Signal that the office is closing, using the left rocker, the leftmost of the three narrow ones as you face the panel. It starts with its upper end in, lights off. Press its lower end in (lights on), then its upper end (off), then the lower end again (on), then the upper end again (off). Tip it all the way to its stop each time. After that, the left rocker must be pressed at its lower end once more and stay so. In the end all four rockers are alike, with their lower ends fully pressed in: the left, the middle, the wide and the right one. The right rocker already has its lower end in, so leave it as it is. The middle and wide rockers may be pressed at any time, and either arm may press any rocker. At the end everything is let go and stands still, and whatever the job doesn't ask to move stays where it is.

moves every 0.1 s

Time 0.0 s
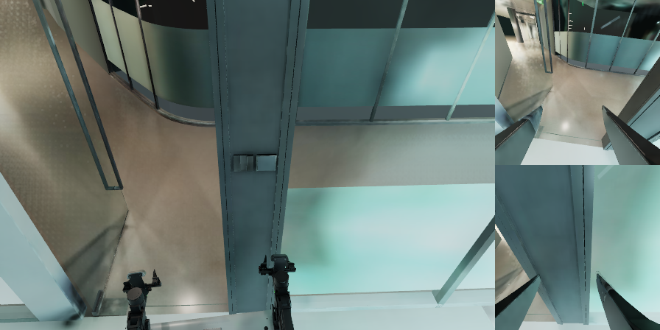C540 R541843482492508599599509507088 L388848463489512599599489512088

R496489501502500500460
R491477502504500500460
R487457503507502500460
R485446504510503500460
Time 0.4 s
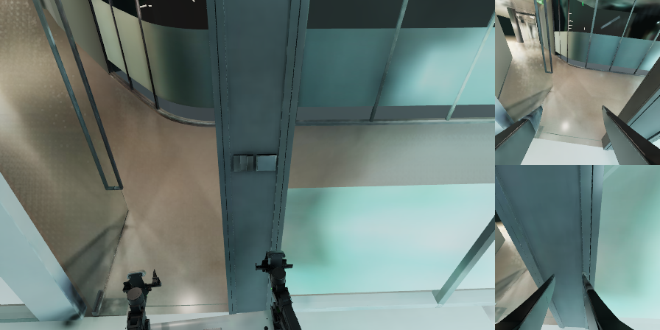C540 R536833483490505599599508510035 L388848463489512599599489512088

R484439505511504500460
R484437505511504499473
R484436505511504499492
R482437506511504500500
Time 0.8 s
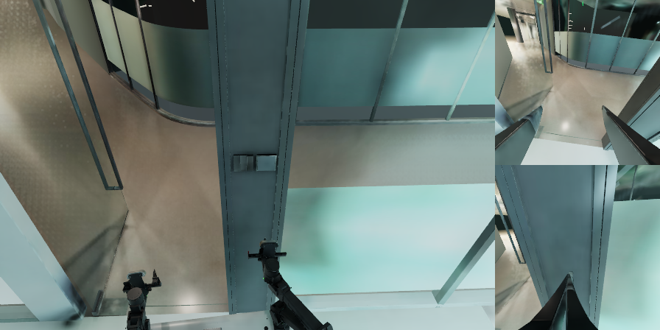C540 R527811485491492599599506509000 L388848463489512599599489512088

R482438506511504500500
R482438506511504500500
R482438506511503499500
R482439507510503499500
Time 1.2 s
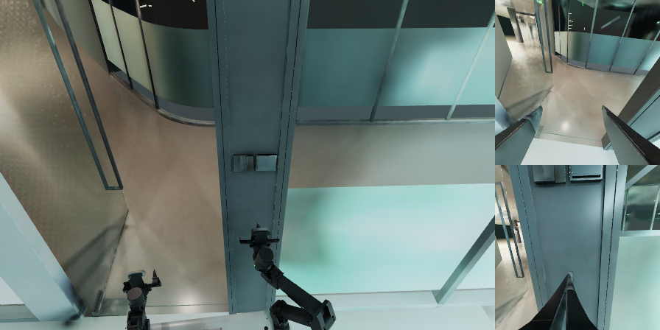C540 R518787488494479598600504507000 L388848463489512599599489512088

R481439508510502499500
R480440509510502499500
R480441510510502499500
R481440510510502499500
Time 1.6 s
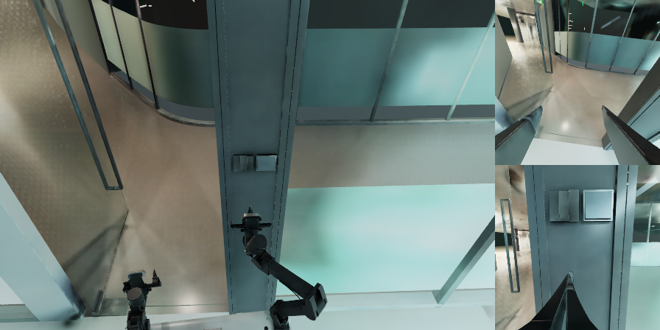C540 R510765493495467594600502506000 L388848463489512599599489512088

R480441512510502499500
R479442514510502499500
R480449516509501498500
R483455516508500498500
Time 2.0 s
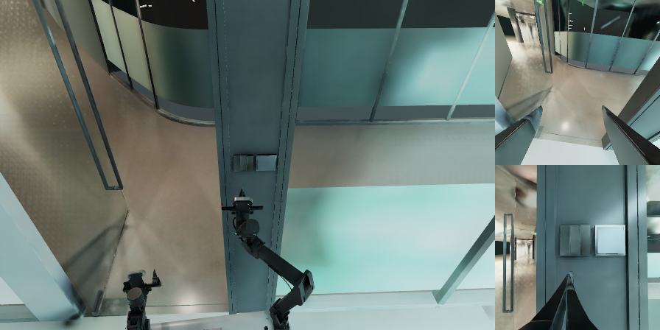C540 R501744499497456590600502504000 L388848463489512599599489512088

R490475510505500498500
R497492504
hold
R501498499
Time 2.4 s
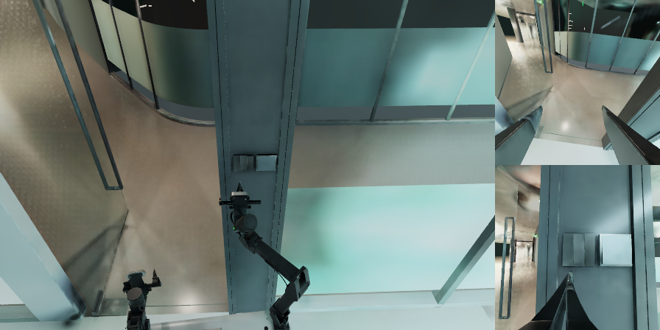C540 R499740501496454589600500504000 L388848463489512599599489512088

R500498499
R500498499
R500498499
R500498499
R500498499
R500498499
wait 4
R498496507
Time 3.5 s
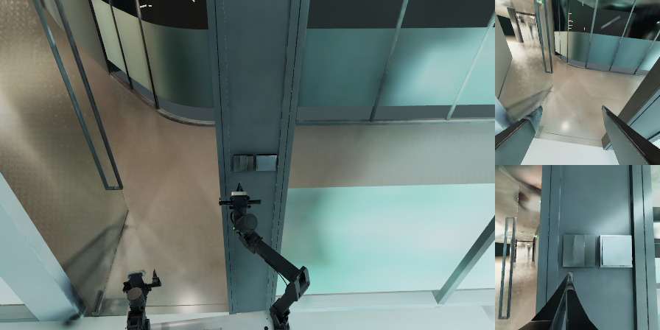C540 R499740501496454588600500504000 L388848463489512599599489512088

R495492514
R493492523
R492494529
R494496529
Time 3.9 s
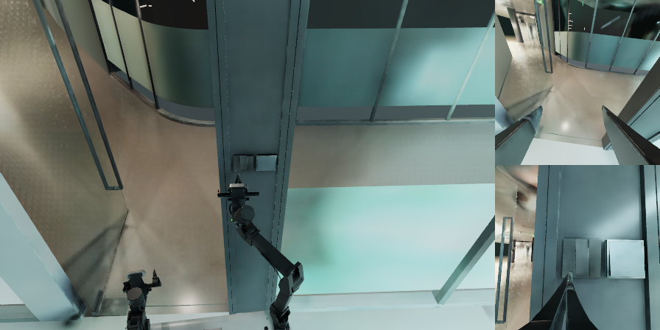C540 R497736509496453588600499503000 L388848463489512599599489512088

R496499527
R498500522
R498500519
R498501514
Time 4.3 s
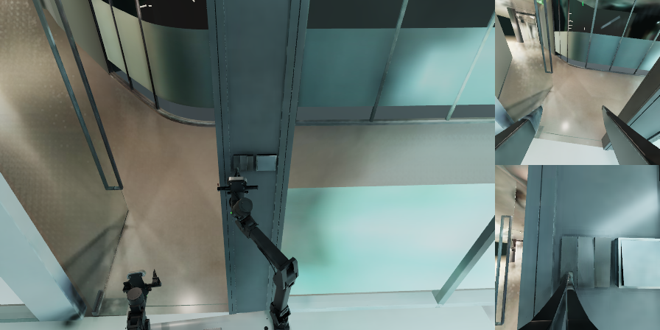C540 R496735517496454588600499504000 L388848463489512599599489512088

R499504512
R500508511
R500511512
R501501497
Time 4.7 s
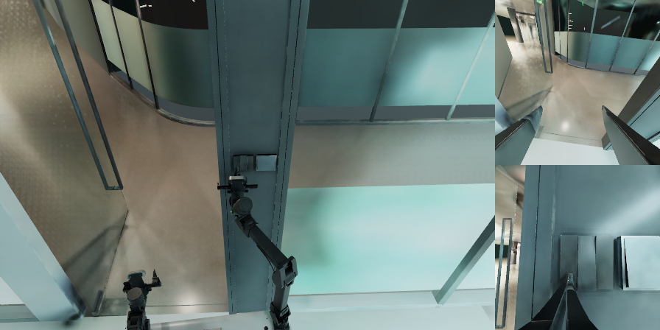C540 R496735519496452588600500505000 L388848463489512599599489512088

R501492484
R501473485
R503454490
R503469506
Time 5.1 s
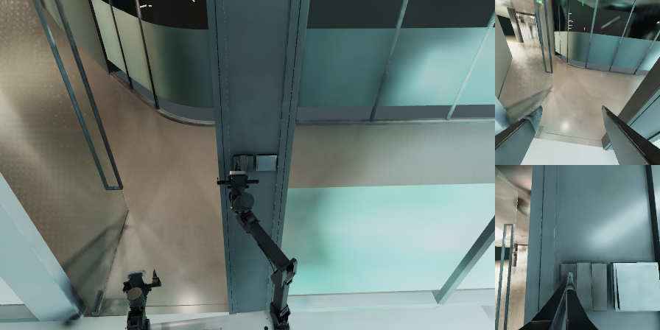C540 R497722513496451587600502505000 L388848463489512599599489512088

R497492519497501498500
R495506521496500498500
R497507515
R500506511
